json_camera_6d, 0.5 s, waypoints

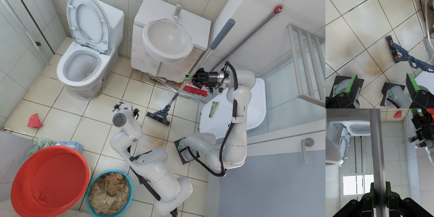R 145 -179 877, -96 -8 26, -18 89 -42, 21. L -218 63 1064, -4 2 100, 70 -71 4, 88. Camera 1599, 24 -36 -90
{"right": {"position": [0.145, -0.179, 0.877], "rotation": [0.193, 0.454, 0.870, -0.185, 0.888, -0.422], "gripper": 0.021}, "left": {"position": [-0.218, 0.063, 1.064], "rotation": [-0.711, -0.703, -0.011, 0.702, -0.711, 0.040], "gripper": 0.088}}

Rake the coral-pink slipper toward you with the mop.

{"right": {"position": [0.096, -0.147, 0.811], "rotation": [0.144, 0.307, 0.941, 0.146, 0.934, -0.327], "gripper": 0.000}, "left": {"position": [-0.212, 0.060, 1.044], "rotation": [-0.842, -0.523, 0.132, 0.529, -0.849, 0.004], "gripper": 0.088}}
